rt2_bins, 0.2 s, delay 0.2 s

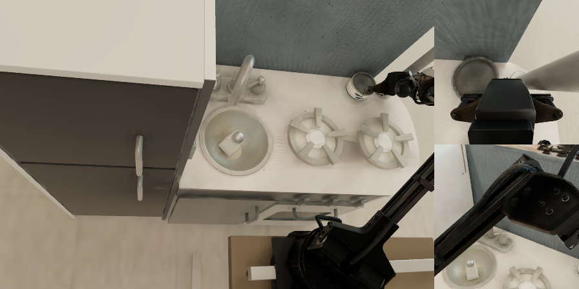R 401 -272 31, 48 -11 -87, 1 -99 13, 0. Camera -18 270 701, 35 -19 -92, -2 -98 19

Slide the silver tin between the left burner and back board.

0 127 129 127 127 127 129 255
